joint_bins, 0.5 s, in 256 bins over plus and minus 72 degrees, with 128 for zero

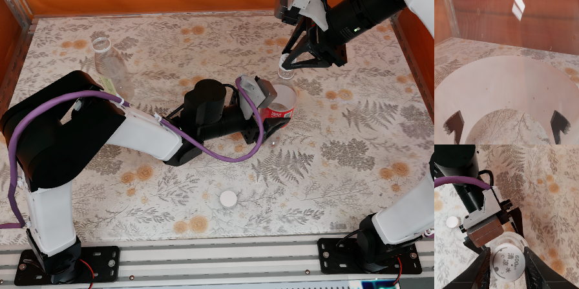R joints 17 91 102 -84 -36 -61, 285 -131 283, 9 63 -77, 99 -15 -1, 28. L joints -52 112 51 51 17 4, 287 -133 131, 35 -92 -18, -93 -36 0, 69. Camera -126 4 708, 49 -1 -87, -3 -100 -1

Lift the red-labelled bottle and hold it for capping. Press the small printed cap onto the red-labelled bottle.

127 126 124 131 128 127 65 128 128 128 128 128 128 178
